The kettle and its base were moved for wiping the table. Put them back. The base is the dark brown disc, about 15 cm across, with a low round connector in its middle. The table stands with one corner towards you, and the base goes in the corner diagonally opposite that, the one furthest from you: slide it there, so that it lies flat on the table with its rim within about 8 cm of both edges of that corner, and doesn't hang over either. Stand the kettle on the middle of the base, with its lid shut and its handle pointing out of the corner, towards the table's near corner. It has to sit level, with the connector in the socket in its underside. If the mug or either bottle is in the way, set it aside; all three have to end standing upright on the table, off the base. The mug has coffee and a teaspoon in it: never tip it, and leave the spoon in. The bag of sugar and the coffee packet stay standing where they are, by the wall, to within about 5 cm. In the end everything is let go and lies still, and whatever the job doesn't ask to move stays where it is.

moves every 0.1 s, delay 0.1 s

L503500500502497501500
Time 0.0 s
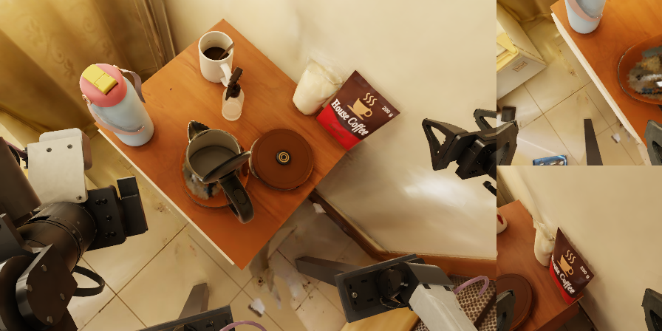C575 R593602297482555582598502521090 L459605265491590542598500521090

L506499500505493501500
L518500495509490502500
L527499490512488503500
L537499488515488503490
L539499491516487503490
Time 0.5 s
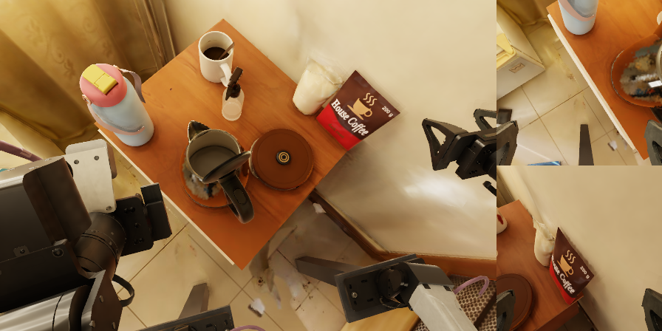C575 R593602297482555582598502521090 L467607262487587547597501524088

L537503498516487502477
L534505503516487502482
L533506509516487501466
L536504513518488501475
L542503520518491500470
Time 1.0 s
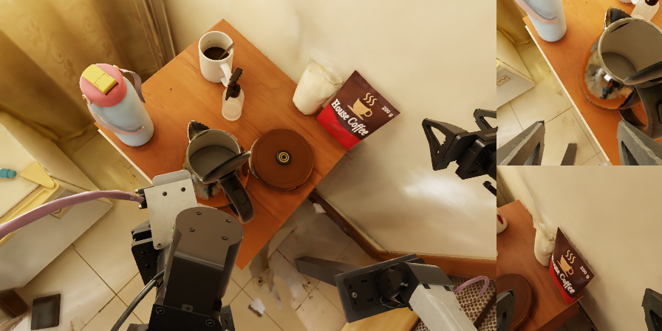C575 R593602297482555582598502521090 L488611260484578561597501524045

L547503524517494501482
L540502526512496502490
L533500525509498503500
L517498518506498502500
L509495511504498502500
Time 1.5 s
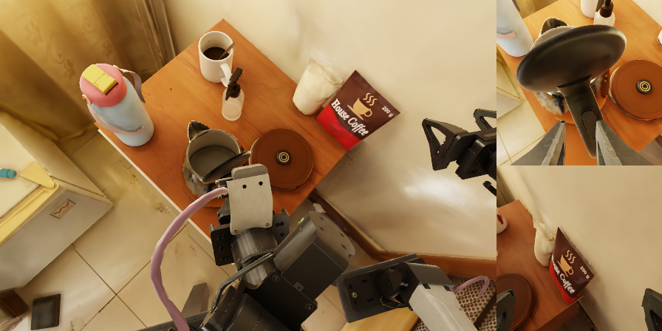C575 R593602297482555582598502521090 L508616267484571569598502521021

L504492506504498501500
L501491504504498500500
L498492503503498500500
L498492502503498500500
L497493502503498500500
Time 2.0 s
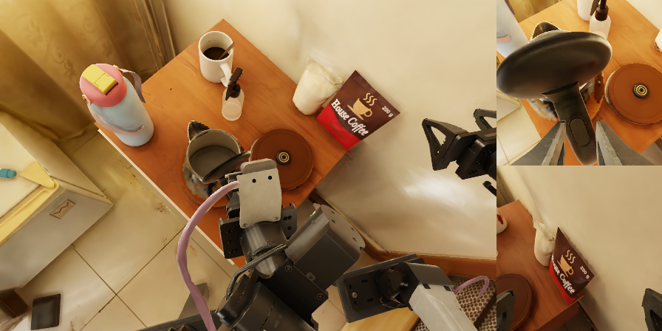C575 R593602297482555582598502521090 L510616269484570570598502521021

L498493502503498501500
L498493502
L498495501
L499498500
hold
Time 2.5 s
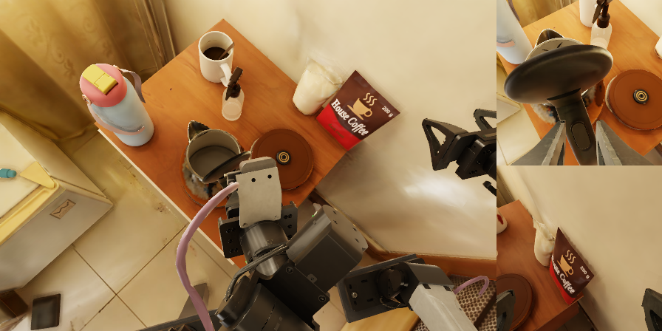C575 R593602297482555582598502521090 L510614270482568571597502523021

hold
hold
hold
L501500508498506499500
L501500517497511499500
L496499527496512498500
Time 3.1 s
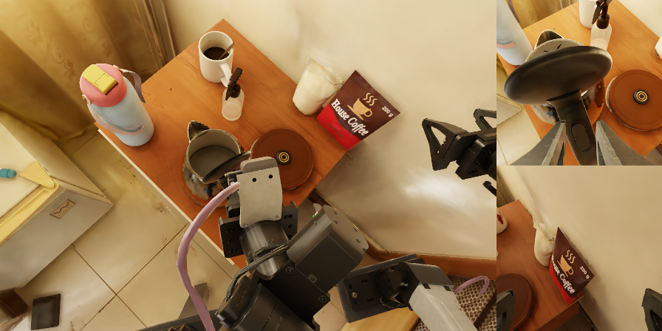C575 R593602297482555582598502521090 L509614270483568571598502521021

L493499533496512498500
L493501536496512497500
L493503537496511497500
L492508535496510497500
L491511533497509497500
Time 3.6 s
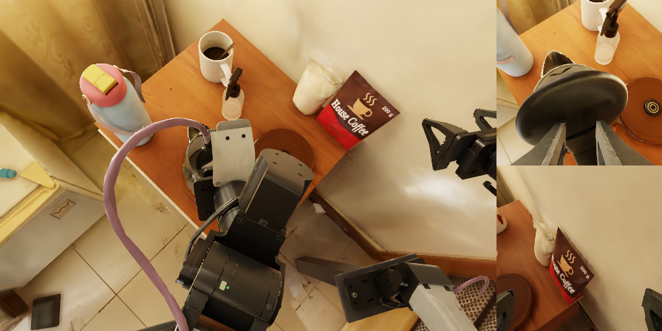C575 R593602297482555582598502521090 L501615282486573567598502517021

L493515527498507497500
L494516522498506497500
L498515516498506498500
L499517511498505498500
L500517508498504498500
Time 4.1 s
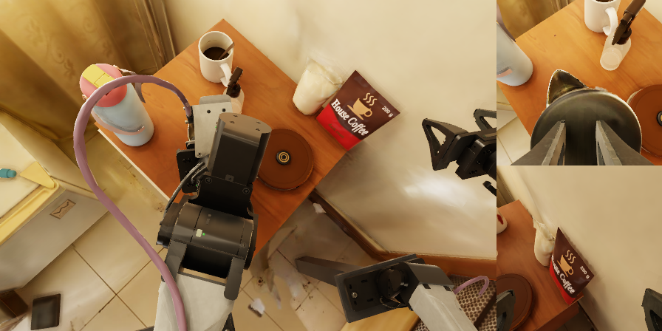C575 R593602297482555582598502521090 L496620290489576565599502515021

L501518505498504498500
L500519504497503498500
L500520502497503499500
L500516502497503499500
L501512502498503498500
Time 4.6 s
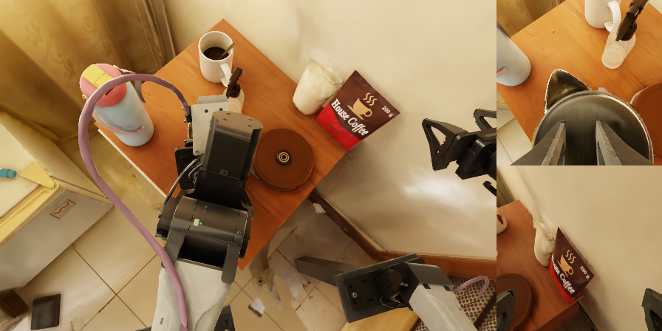C575 R593602297482555582598502521090 L496624291489577563599502514021

L501509502499503498500
L502508502499503498500
L502508501499502498500
L502508501498502498500
L501507501
